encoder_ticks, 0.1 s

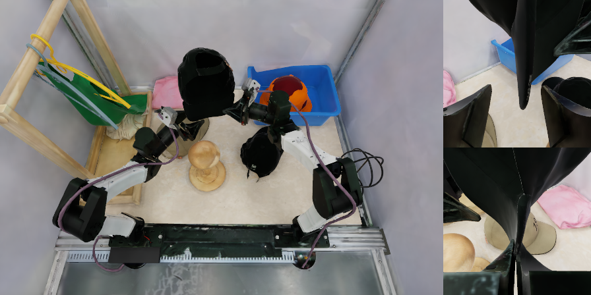R joints 20 90 62 27 -49 -1, 386 -35 294, 37 93 -1, 93 -37 -2, 1. L joints -24 79 36 54 19 -5, 368 80 280, 71 -67 19, -69 -72 1, 59. Camera -166 -38 983, 50 2 -87, 1 -100 -2
2274,3075,2750,2356,1489,2037,1,1772,2943,2457,2664,2268,1994,59

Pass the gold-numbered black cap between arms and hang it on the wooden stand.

2274,3075,2750,2355,1489,2037,0,1758,2952,2482,2678,2256,2007,60
